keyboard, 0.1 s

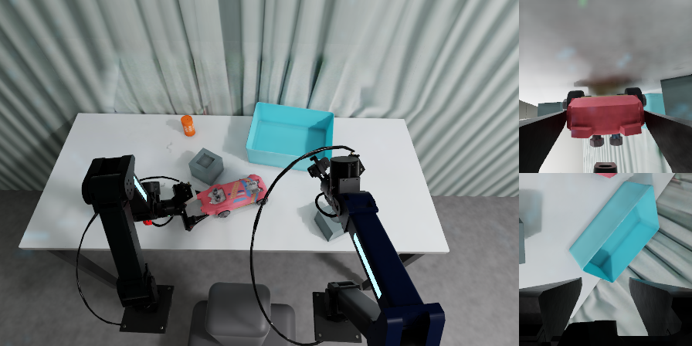R 192 724 460, -8 67 74, -56 -64 52, 53. L -179 953 482, 80 47 36, -38 -6 92, 89. Camera 1003, 2 84 54, 100 -2 0

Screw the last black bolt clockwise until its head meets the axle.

L> f1 x37
